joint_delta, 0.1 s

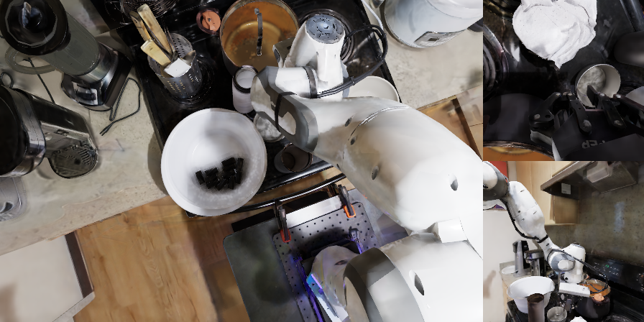R joints 10 20 -15 -128 17 140 -66, 509 -29 77, -11 12 -99, -72 67 17, 28. Camera 351 167 916, 6 -3 -100, -37 -93 0

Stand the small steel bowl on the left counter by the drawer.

R505538498504544535572499
